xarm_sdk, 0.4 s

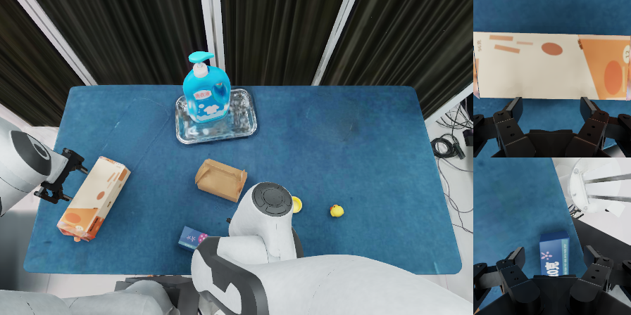R 168 33 67, -21 17 -96, -94 24 25, 74. L 295 496 63, -5 -13 -99, -97 26 2, 72. Camera 117 19 863, 36 5 -93, 11 -99 -1
right.set_servo_cartesian([167.6, 32.6, 66.7, 165.5, 6.4, -105.9])
right.set_gripper_position(738)
left.set_servo_cartesian([294.9, 496.3, 63.0, 178.9, -7.8, -104.9])
left.set_gripper_position(721)

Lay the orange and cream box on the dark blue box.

right.set_servo_cartesian([167.4, 33.4, 67.0, 165.6, 6.5, -105.8])
right.set_gripper_position(740)
left.set_servo_cartesian([299.1, 493.7, 64.0, 179.8, -7.8, -105.7])
left.set_gripper_position(719)
